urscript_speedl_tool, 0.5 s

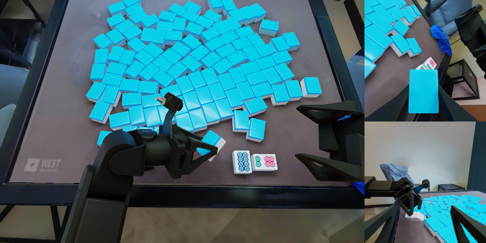R 194 298 102, -94 -25 21, 22 -2 97, 79. L 49 392 102, 91 39 16, 40 -68 -61, 35. Camera 485, -1 93 37, 100 1 0

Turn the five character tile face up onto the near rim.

speedl(in_tool([-0.023, -0.022, 0.028, 0.14, -0.16, 0.02]), a=5) # right
rq_move(52) # right
speedl(in_tool([0.022, 0.061, 0.029, -0.27, 0.40, -0.56]), a=5) # left
rq_move(192) # left
